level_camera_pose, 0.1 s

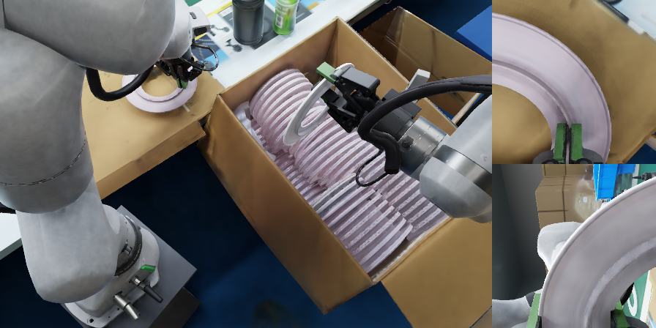R 135 548 419, -73 -1 69, 0 100 1, 49. L -165 807 607, 0 100 0, 96 0 -28, 7. Camera 863, 0 91 42, 100 0 0
R534637355427499569500600501049 L459702402500600500596500472007

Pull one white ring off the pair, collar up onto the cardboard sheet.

R534637355428499569500600501010 L459706403500600500596500472000
